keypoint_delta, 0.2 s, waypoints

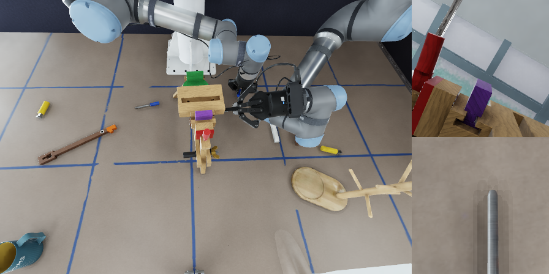R 197 666 549, 4 97 22, 98 0 -17, 15. L 86 420 281, -99 9 -11, -14 -50 86, 0. Camera 703, 4 91 41, 100 -5 0

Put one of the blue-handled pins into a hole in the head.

R498483497514499498485499503 L500500500500502497499497504
